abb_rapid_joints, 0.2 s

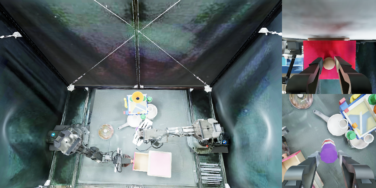R joints 6 11 -19 -17 89 -144, 14 -15 267, 28 17 -94, 84 -51 16, 35. L joints -33 21 49 -35 -54 12, -157 39 53, -7 -95 -32, 100 -7 0, 21. Camera -188 -37 1241, 41 1 -91, 1 -100 -1
T_ROB_R: MoveAbsJ [6.3,10.8,-19.4,-16.7,89.3,-144.2], vmax, fine, tool0;
T_ROB_R: g_MoveTo 34.6;
T_ROB_L: MoveAbsJ [-33.0,21.0,49.1,-34.7,-54.5,12.4], vmax, fine, tool0;
T_ROB_L: g_MoveTo 21.2;

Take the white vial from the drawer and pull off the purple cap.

T_ROB_R: MoveAbsJ [6.2,10.7,-19.4,-17.1,89.0,-143.8], vmax, fine, tool0;
T_ROB_R: g_MoveTo 20.4;
T_ROB_L: g_MoveTo 12.4;
